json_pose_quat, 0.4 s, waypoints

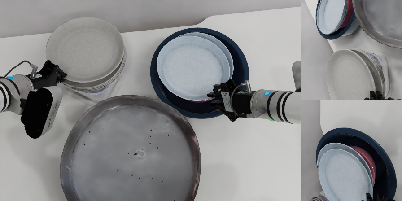R 427 -130 130, 41 46 -79, -82 -18 -54, 14. L 522 208 154, 47 -40 -79, -61 49 -62, 4. Camera 167 54 939, 32 -5 -95, -14 -99 0
{"right": {"position": [0.427, -0.130, 0.130], "rotation": [0.326, -0.767, 0.552, -0.036], "gripper": 0.014}, "left": {"position": [0.522, 0.208, 0.154], "rotation": [0.134, -0.406, 0.854, -0.297], "gripper": 0.004}}

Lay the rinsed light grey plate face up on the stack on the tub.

{"right": {"position": [0.435, -0.126, 0.119], "rotation": [0.327, -0.765, 0.553, -0.036], "gripper": 0.015}, "left": {"position": [0.520, 0.209, 0.143], "rotation": [0.140, -0.405, 0.854, -0.295], "gripper": 0.000}}
